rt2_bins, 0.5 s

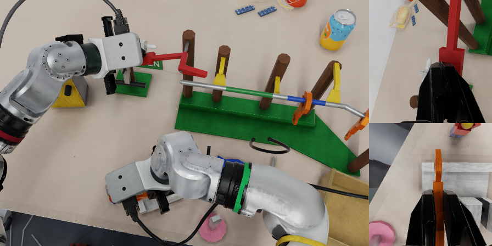R 220 38 65, -16 27 -95, 82 58 2, 9. L 432 104 198, 68 -52 -53, -72 -33 -60, 0. Camera 75 -59 662, 45 10 -89, 22 -97 0

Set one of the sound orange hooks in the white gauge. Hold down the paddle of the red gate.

0 128 128 128 128 128 128 255 128 128 128 128 128 128 255
